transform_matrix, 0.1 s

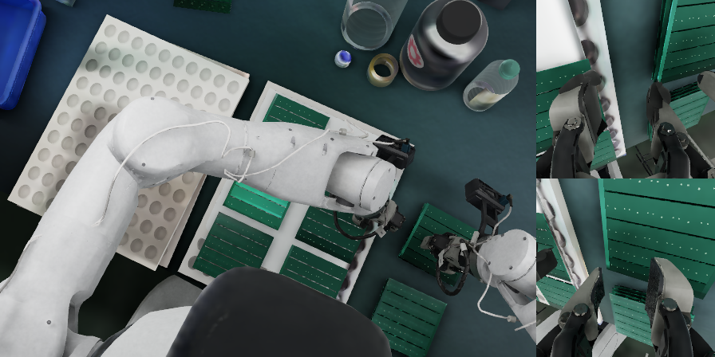R 356 -228 59, 2 38 -93, -6 -92 -38, 37. L 365 -126 59, -3 -37 -93, -7 -93 37, 38. Camera 181 18 1255, 14 6 -99, 41 -91 0
right matrix: 0.998 -0.058 0.023 0.356 -0.063 -0.925 0.375 -0.228 0.000 -0.376 -0.927 0.059; gripper: 0.037
left matrix: 0.997 -0.067 -0.028 0.365 -0.073 -0.926 -0.370 -0.126 -0.001 0.371 -0.929 0.059; gripper: 0.038

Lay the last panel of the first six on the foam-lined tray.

right matrix: 0.997 -0.070 0.030 0.362 -0.076 -0.926 0.369 -0.252 0.002 -0.371 -0.929 0.059
left matrix: 0.997 -0.075 -0.027 0.370 -0.080 -0.925 -0.372 -0.148 0.003 0.373 -0.928 0.059; gripper: 0.037
